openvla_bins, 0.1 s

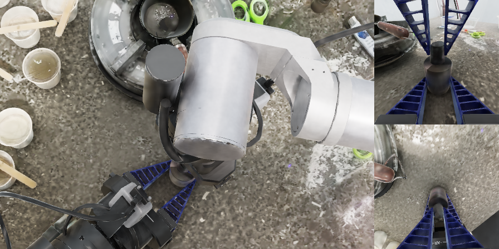R 0 52 805, -6 26 97, 63 76 -16, 20. L -8 73 860, 70 -58 42, 68 72 -14, 40. Camera 870, 6 -26 -96

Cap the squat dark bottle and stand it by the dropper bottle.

128 128 127 128 128 126 0 128 128 128 128 128 128 0
